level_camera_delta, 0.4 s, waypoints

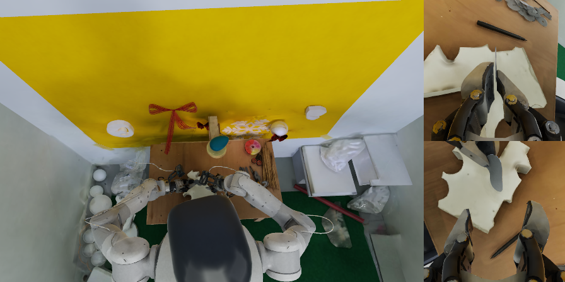R -38 1253 314, -62 76 20, 31 -1 95, 45. L -124 1316 325, 91 35 21, 36 -46 -81, 1. Camera 1402, -2 91 41, 100 2 0

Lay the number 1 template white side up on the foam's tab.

R500500500500500500501 L501496499602539521499
